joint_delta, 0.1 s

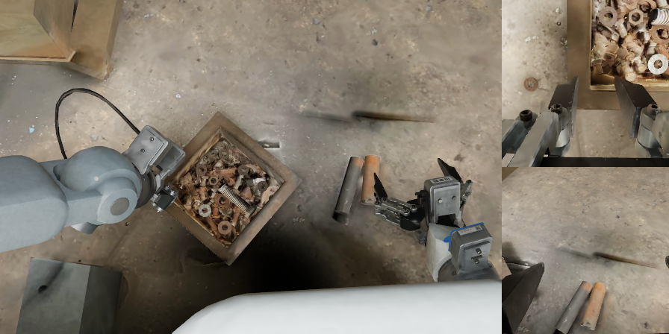R joints -113 72 28 123 12 -14 2, 311 -213 231, 81 13 -57, 16 -99 1, 101. L joints -1 -36 87 -108 -86 32 -27, 325 173 121, 18 -16 -97, -68 -74 -1, 32. Camera 106 40 1189, 22 -1 -98, -6 -100 0

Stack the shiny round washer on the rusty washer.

L538451491473461485412501
